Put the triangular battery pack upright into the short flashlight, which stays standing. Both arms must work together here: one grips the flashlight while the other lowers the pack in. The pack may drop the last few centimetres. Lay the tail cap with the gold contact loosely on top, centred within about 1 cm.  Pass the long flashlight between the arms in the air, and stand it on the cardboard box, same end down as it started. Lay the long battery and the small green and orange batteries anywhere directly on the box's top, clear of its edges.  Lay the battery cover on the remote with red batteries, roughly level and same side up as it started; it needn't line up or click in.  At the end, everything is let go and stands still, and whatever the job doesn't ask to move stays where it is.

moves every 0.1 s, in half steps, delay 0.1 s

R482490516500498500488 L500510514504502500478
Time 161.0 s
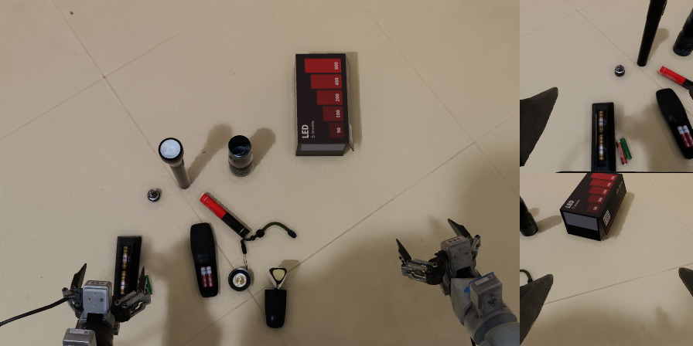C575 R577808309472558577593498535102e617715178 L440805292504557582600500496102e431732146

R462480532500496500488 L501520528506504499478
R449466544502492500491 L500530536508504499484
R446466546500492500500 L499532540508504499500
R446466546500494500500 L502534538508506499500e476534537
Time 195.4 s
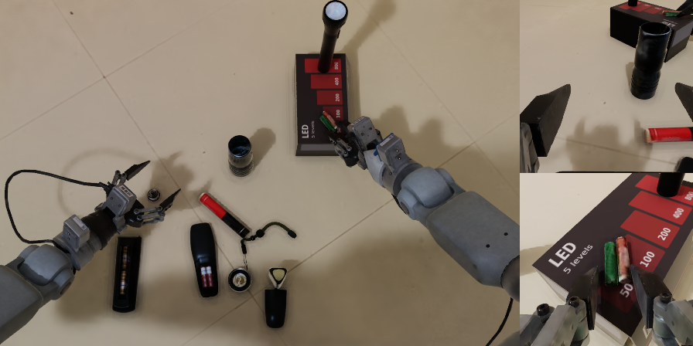C575 R541841369451559564580499561029e613736262 L458826339564534569574500432084e381729238

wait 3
R496472498498500498500
R491444495496498498500
R464446482496494498516
R441462469495494495516
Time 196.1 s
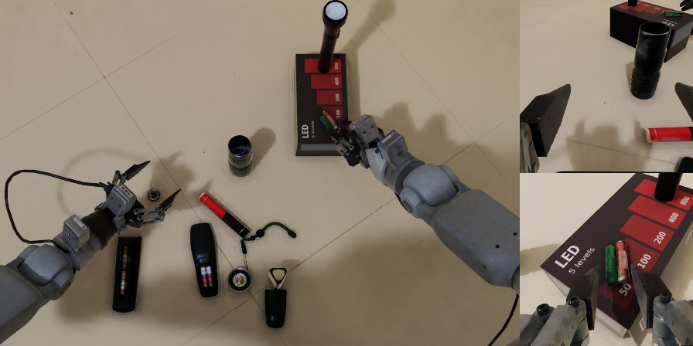C575 R541835368453562563579498561034e615734261 L458826339564534569574500432084e381729238

R429488453493492495511
R431496454493492495500
R437506456493494493500
R433506456493494495500e484522496
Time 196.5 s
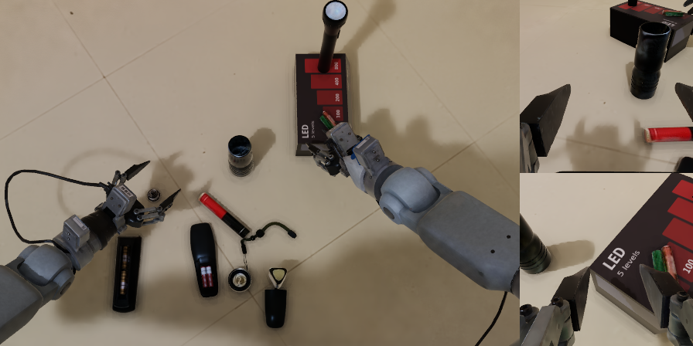C575 R529835359454568557577497564044e616733261 L458826339564534569574500432084e381729238

R433510456493494495500e480524496
R437512456493494495500
R437512454493494495500
R437514454493494495500
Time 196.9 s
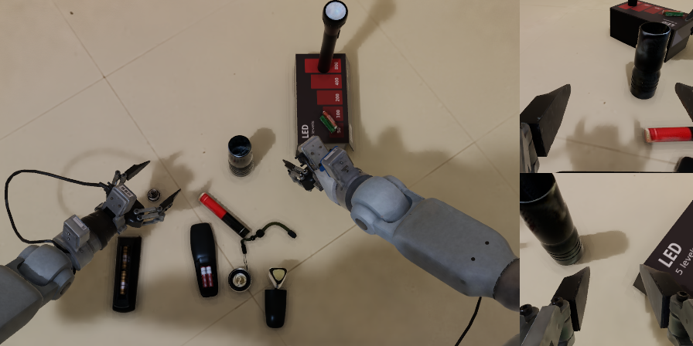C575 R517838350456573552574497567044e612737261 L458826339564534569574500432084e381729238

R437514454493494495500
R439514455491494493500
R437514454491494493500
R435512456493494495500
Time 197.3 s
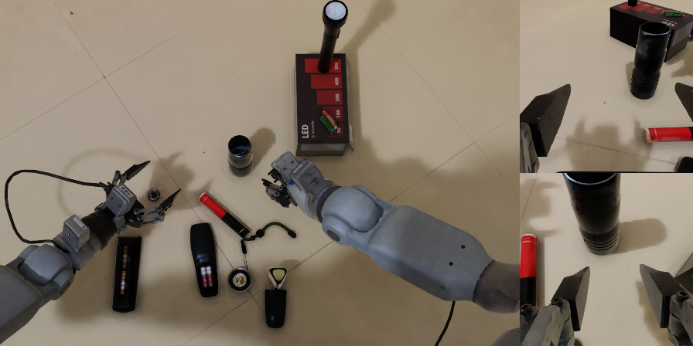C575 R506842341458579545571498570044e606742263 L458826339564534569574500432084e381729238

R439514457493494495500
R441516457493494493500
R444516459493494495500
R448516464493494495500
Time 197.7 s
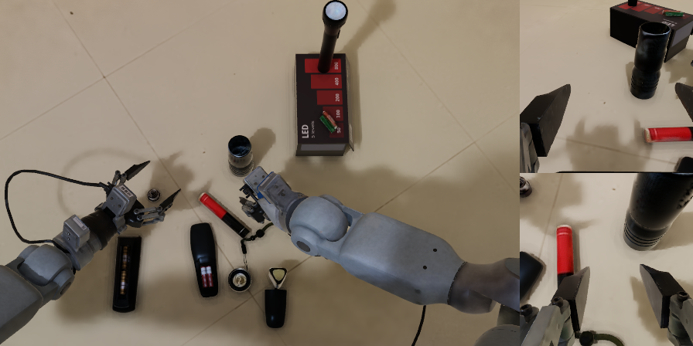C575 R494845332460583539568499573044e599746265 L458826339564534569574500432084e381729238

R461520471495496493500e469504527
R463518476495496495500e472500531
R472518483496496496500
R478518485496498498500
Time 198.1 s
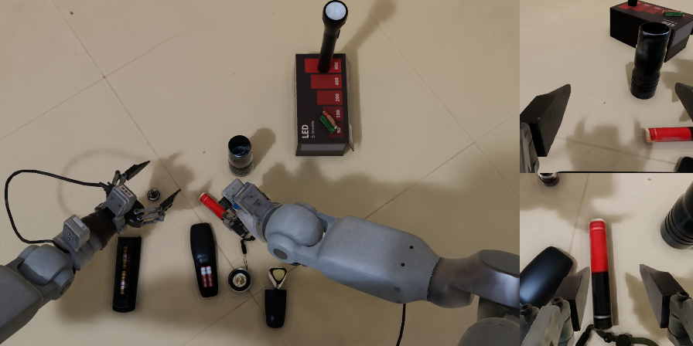C575 R487849327462585535566499575044e594748268 L458826339564534569574500432084e381729238

R487512490
R493514493e491488525
R493516493498498498500e488486531
R494510497
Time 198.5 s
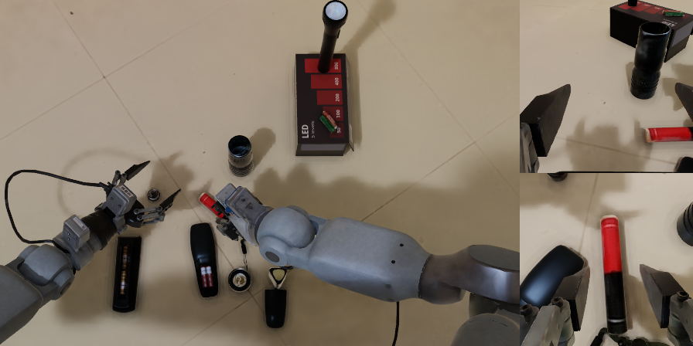C575 R485852324462586534566500575044e591748270 L458826339564534569574500432084e381729238

R494508501
R498514500
R498512500e494490519
R498512498e493488523
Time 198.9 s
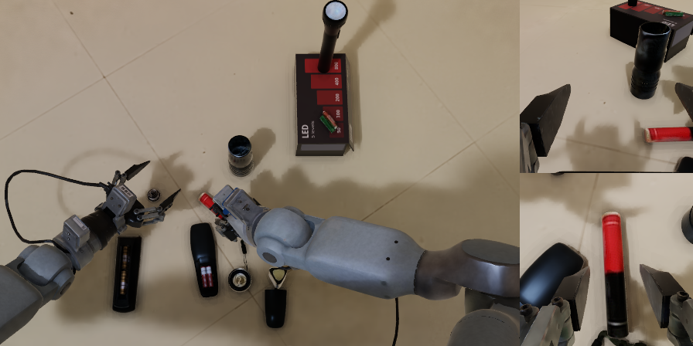C575 R484854324462587533566500575044e589747273 L458826339564534569574500432084e381729238

R500512504
R500512504
R498506502
hold
